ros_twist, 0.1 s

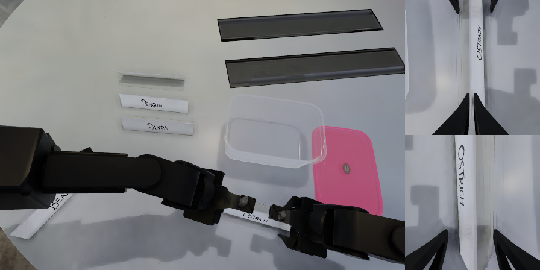R 270 -203 22, 9 30 -95, 96 -29 0, 58. L 315 -53 58, -9 -51 -85, -96 27 -6, 5. Camera 271 2 562, 39 -2 -92, -1 -100 2

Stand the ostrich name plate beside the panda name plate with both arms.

right_twist: {linear: {x: 0.010, y: 0.008, z: 0.010}, angular: {x: 0.04, y: 0.00, z: 0.00}}
right_gripper: {position: 0.058}
left_twist: {linear: {x: -0.002, y: -0.002, z: 0.011}, angular: {x: 0.00, y: -0.01, z: -0.03}}
left_gripper: {position: 0.000}
